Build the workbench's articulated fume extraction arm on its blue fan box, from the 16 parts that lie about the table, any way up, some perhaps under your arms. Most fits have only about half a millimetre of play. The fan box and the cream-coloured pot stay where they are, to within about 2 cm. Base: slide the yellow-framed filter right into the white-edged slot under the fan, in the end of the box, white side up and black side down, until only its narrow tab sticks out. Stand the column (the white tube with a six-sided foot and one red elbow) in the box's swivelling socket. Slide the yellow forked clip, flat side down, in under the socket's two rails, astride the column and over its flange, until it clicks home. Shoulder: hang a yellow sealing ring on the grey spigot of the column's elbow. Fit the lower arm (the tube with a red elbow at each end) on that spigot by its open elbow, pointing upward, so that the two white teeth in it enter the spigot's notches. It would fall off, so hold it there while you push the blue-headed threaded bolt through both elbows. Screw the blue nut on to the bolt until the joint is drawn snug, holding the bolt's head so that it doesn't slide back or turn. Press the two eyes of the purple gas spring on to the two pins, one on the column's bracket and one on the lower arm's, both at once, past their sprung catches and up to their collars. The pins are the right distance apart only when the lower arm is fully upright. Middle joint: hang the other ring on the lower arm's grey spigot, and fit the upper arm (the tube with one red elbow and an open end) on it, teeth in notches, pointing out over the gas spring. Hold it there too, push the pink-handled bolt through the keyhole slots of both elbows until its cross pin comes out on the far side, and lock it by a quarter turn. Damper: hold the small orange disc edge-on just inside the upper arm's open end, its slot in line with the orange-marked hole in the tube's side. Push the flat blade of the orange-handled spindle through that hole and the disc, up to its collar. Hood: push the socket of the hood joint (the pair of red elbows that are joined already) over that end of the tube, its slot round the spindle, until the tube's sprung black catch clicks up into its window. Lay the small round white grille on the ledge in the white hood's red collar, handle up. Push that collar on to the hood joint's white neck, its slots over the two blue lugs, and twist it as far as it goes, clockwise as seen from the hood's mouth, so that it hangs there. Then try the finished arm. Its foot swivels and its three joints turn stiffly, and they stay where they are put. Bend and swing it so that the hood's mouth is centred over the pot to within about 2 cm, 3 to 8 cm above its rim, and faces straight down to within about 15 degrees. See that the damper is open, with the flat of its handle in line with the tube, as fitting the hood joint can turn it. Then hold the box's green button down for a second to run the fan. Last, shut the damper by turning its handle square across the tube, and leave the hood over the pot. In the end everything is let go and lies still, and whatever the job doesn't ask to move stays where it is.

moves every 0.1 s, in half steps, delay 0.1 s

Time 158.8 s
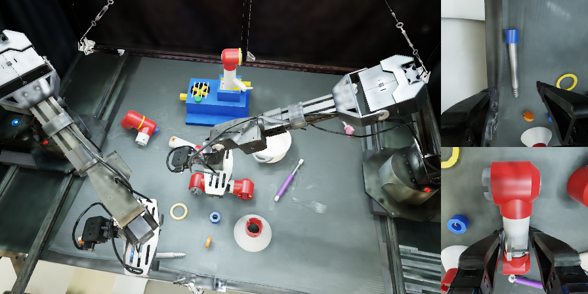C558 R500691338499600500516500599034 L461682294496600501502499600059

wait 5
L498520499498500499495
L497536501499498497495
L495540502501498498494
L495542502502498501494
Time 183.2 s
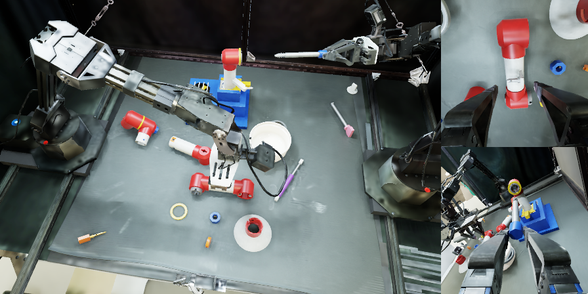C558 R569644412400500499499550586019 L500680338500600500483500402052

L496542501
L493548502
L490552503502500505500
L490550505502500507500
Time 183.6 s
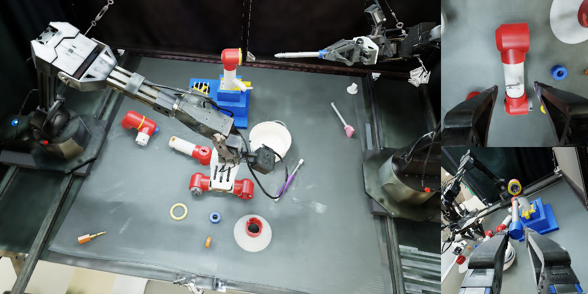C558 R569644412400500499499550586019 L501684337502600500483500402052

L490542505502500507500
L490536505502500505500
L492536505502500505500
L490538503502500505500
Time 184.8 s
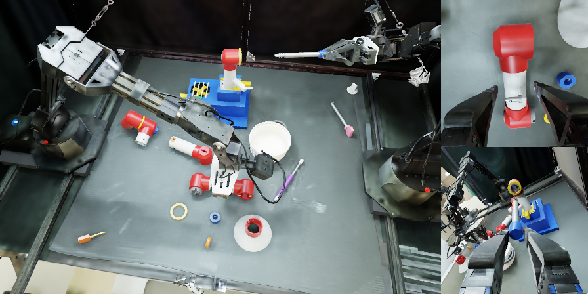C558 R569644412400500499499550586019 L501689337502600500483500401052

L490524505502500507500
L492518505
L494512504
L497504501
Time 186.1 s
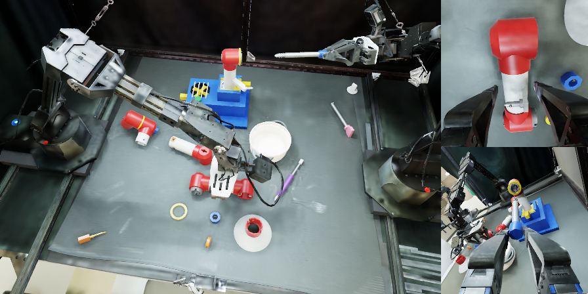C558 R569644412400500499499550586019 L499692337499600501483501401045

L500500500500500500463
L502500501501500498468
L500500500500500500468
L502500501500500500468
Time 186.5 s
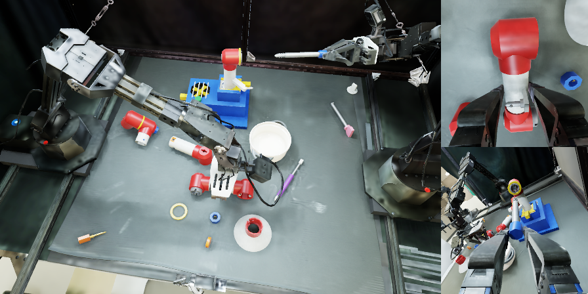C558 R569644412400500499499550586019 L499692337498600501483501401033

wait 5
R480502514515502501490 L500482500
R460504528527506501490 L500464500
R428506546546510502490 L504436512505508498490
R407504558559512500490 L508414526510516495490
R390506562564516500490 L516410550520528492490
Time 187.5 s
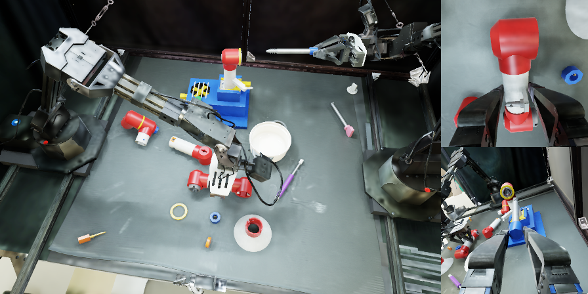C558 R562645418400499504504531595019 L498689339496600504480503402033

R380506561566518499490 L517422570528538493490
R389504549559516496490 L518426585534544495490
R398502540551516495490 L519424594537544497490
R423502530537512497490 L521412601540544500490
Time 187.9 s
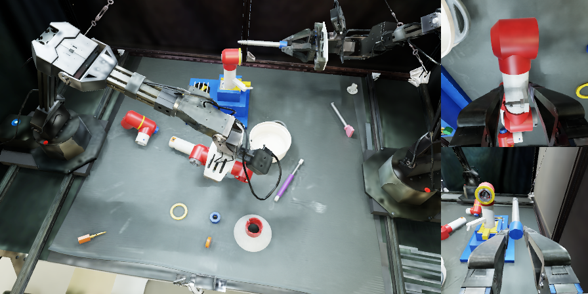C558 R541647427401498515515487598019 L500678353500597525452522415033

R441500521527510497490 L521402607546546502490
R467496514515506499490 L523392613549544505490
R484494509506502500490 L525388613552542508490
R494494506 L530388611555538513490
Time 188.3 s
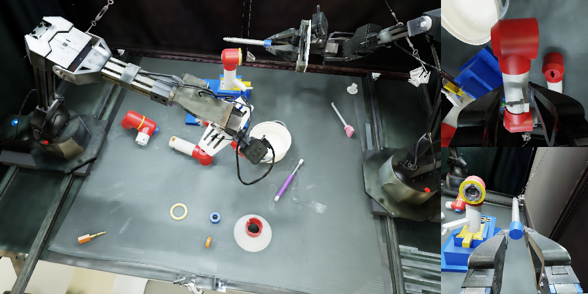C558 R534648429402498518518476595019 L503666369504588548430537439033

R495492507 L535390608556534516490
R495494502 L539398599555528518490
R495492502 L541414592553522519490
R495494502 L542428583552518521490
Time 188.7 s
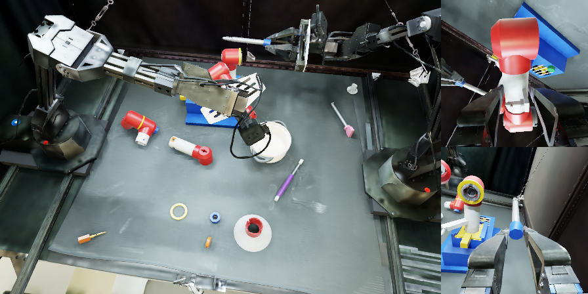C558 R534647430402498518518476595019 L509650387508569572414541471033

R496498501 L546432578551516523490
L547440570549510524490
L544444565547508523490
L540450559545504523490
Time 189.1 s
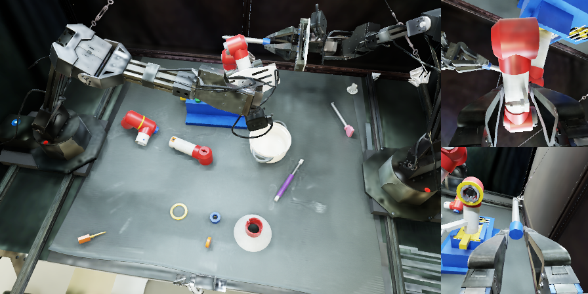C558 R533647430402498518518475595019 L518641399507546589405530492033

L536450553543502522490
L533450550544500525490
L531448550545498527490
L520448545545494527490
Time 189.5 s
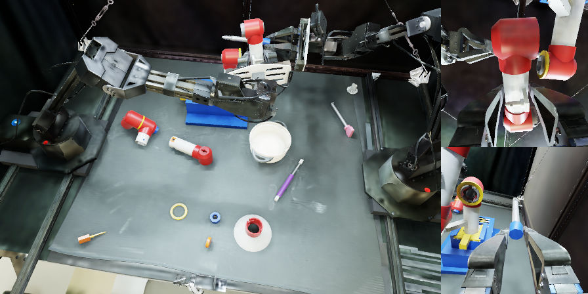C558 R533647430402498518518476595019 L525635407504523597401513501033

L510450542545490527490
L492460527531492515490
L480470514516496504490
L473476503507498498490
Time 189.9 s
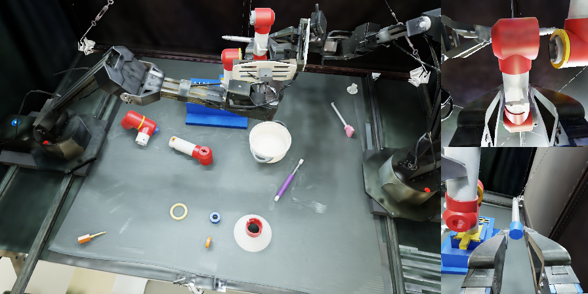C558 R533647430402498518518476595019 L527632413499502600400496499033

L470468502504498495490
L477460500503500492490
L485464501503500492490
L489466500503500492490
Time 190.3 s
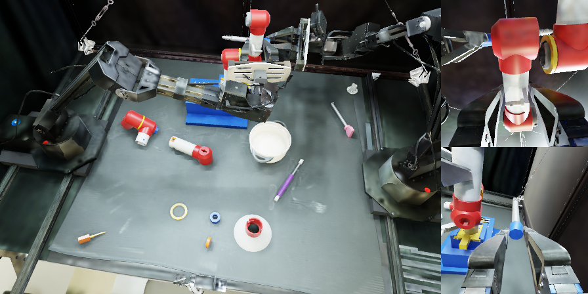C558 R533647430402498518518476595019 L524632414498501600400494498033

L492466497503500492490
L492466499503500492490
L492466499503500492490
L494472500503500492490
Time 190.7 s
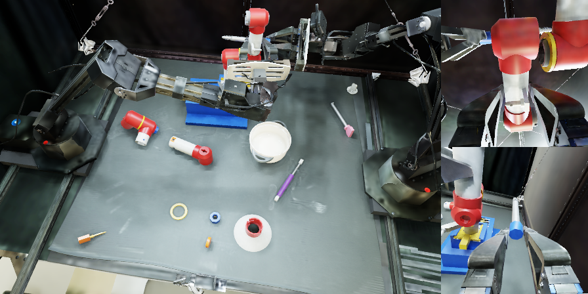C558 R533647430402498518518476595019 L523630414498500600400496498033

L496484499
L499494497
hold
hold
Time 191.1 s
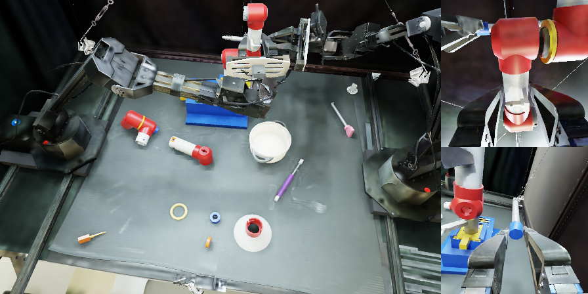C558 R533647430402498518518476595019 L523628414498500600400498498033

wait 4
L497498501
L494498500
L492496499501502498490
L492498497
L493496495503502499490
L495498496
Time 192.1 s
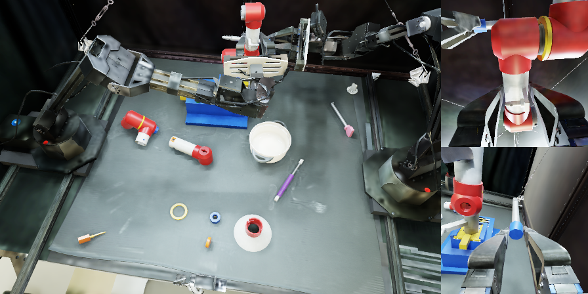C558 R533647430402498518518476595019 L521627414499499600400500499033

L496500499
hold
hold
hold
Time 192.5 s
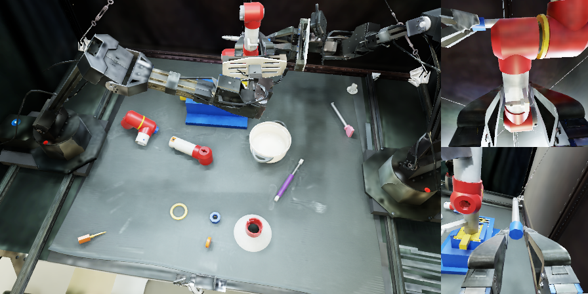C558 R533647430402498518518476595019 L521627413499498600400500499033

L498502499496504501490
L497502501493504502490
L498502499493504502490
L497502501
L498504499502500501490
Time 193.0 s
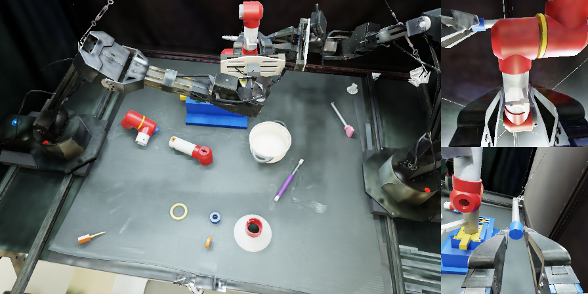C558 R533647430402498518518476595019 L520627413501501600400500501033

L497502497506500500490
L497504497510500502490
L498506493510500502490
L498506495508500501490
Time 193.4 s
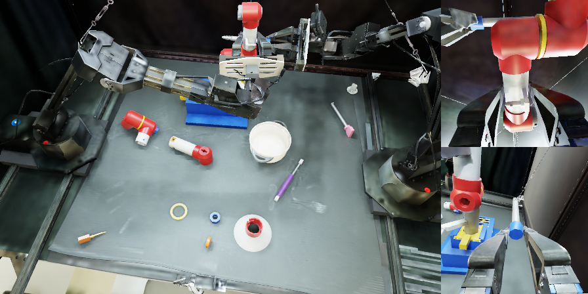C558 R533647430402498518518476595019 L520626413501498600400500501033

L497506497
L498506499499500504490
L497504503493498502490
L497508503492498504490
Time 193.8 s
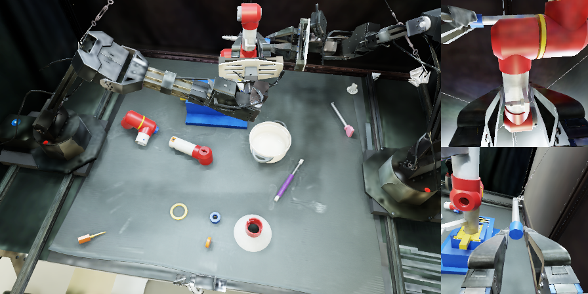C558 R533647430402498518518476595019 L519626412502496600400501502033

L497506503
hold
hold
hold
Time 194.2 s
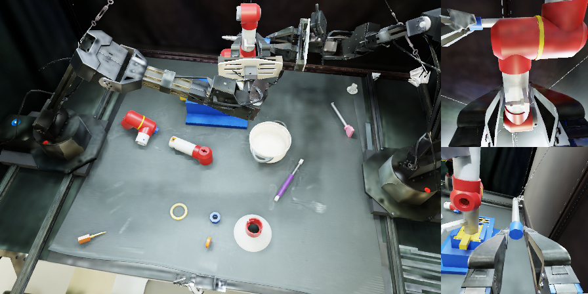C558 R533647430402498518518476595019 L519627413501498600400500501033

R510478495493498502490
R522456491486496503490
R549436482475494506490
R571432475464492506490
R590450464452490504490
